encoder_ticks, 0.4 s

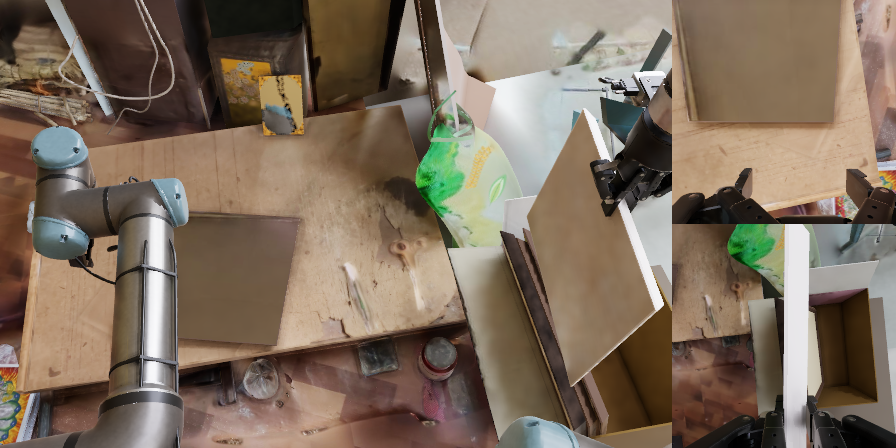R joints 57 -84 48 -52 -90 -206, 454 -392 552, -3 2 -100, -11 -99 -1, 21. L joints 91 -60 66 -99 -80 -75, 714 442 240, 5 17 -98, -97 25 0, 87. Camera 69 74 1231, 52 -9 -85, -17 -99 0
2700,1096,2592,1458,1024,-298,21,3078,1367,2798,924,1133,1195,87

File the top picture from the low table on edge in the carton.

2630,1020,2846,1218,934,-447,0,3078,1367,2798,924,1133,1195,87
